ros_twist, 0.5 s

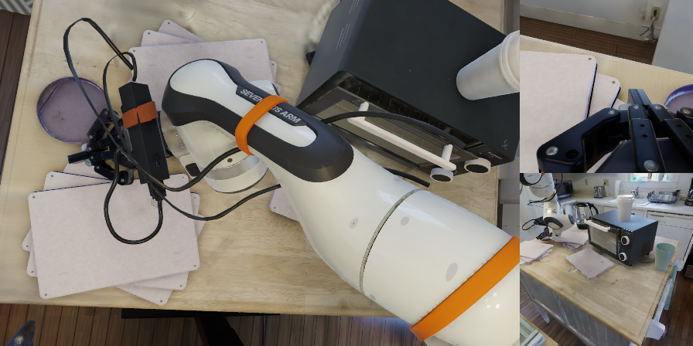R 534 325 43, -20 88 -43, 98 22 0, 2. Camera 454 202 735, 7 -26 -96, -3 -97 26

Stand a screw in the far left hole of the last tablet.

twist: {linear: {x: 0.000, y: 0.000, z: -0.011}, angular: {x: 0.00, y: 0.00, z: 0.00}}
gripper: {position: 0.000}
